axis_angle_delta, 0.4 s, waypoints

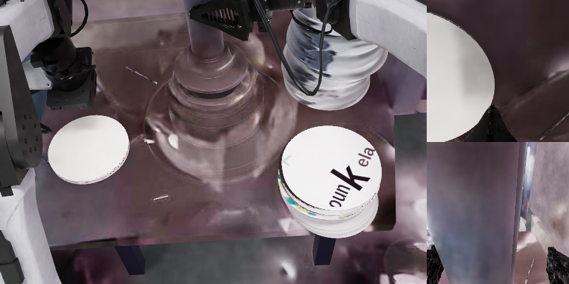R 454 85 264, 9 99 -14, 100 -10 -2, 81. L 440 305 57, 21 3 -98, 97 10 21, 0. Camera -118 1 705, 59 10 -80, 6 -99 -8

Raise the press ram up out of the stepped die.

right position: 0.0 0.1 0.0; rotation: -0.50 0.80 0.31 0.3; gripper: 7.6
left position: 0.0 0.0 0.0
